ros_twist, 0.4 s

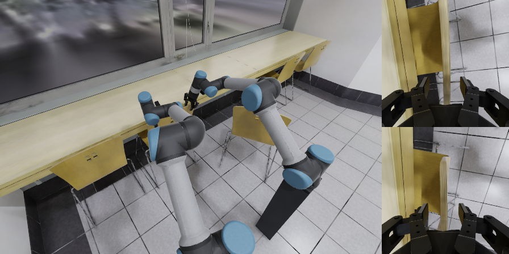R 859 -147 77, 22 20 -95, -96 -11 -25, 48. L 867 153 68, 22 -20 -95, -96 14 -25, 49. Camera -70 564 941, 58 -46 -68, -62 -78 0

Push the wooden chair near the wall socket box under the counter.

right_twist: {linear: {x: -0.061, y: -0.051, z: 0.167}, angular: {x: 0.01, y: 0.00, z: 0.00}}
right_gripper: {position: 0.060}
left_twist: {linear: {x: -0.059, y: -0.051, z: 0.167}, angular: {x: 0.00, y: 0.00, z: 0.00}}
left_gripper: {position: 0.060}
